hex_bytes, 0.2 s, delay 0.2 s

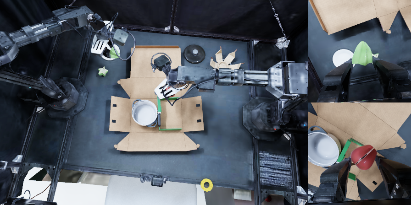R 74 757 280, -7 99 15, 83 -3 55, 50. L -183 753 459, 18 98 -5, -27 0 -96, 41. Camera 897, 1 96 29, 100 -1 0

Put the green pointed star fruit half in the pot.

80A8F68057EE803823DB98B189582380280A7CAFFF
